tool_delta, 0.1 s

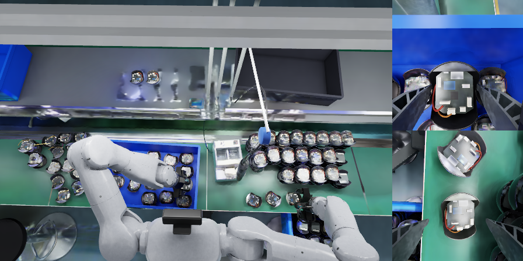R 484 1188 66, -14 97 20, -4 -21 98, 79. L -71 1174 145, 36 93 -2, -7 0 -100, 65. Camera 1254, -1 94 35, 100 1 0

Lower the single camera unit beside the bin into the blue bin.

R500500500500500500501 L497501506500500500486
